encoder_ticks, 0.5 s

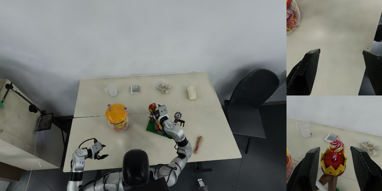R joints -63 -54 0 -13 83 59 -25, 403 -121 282, 92 35 -18, 36 -93 1, 38. L joints 24 74 48 -24 -42 28 -78, 188 207 135, 28 -72 -64, -93 -38 1, 56. Camera -106 -13 1159, 57 -3 -82, -5 -100 0
1332,1438,2049,1904,2996,2723,1768,38,2322,2892,2597,1780,1567,2369,1162,56

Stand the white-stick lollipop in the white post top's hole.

1300,1528,2082,1732,3251,2725,1400,43,2322,2892,2597,1780,1567,2369,1162,56
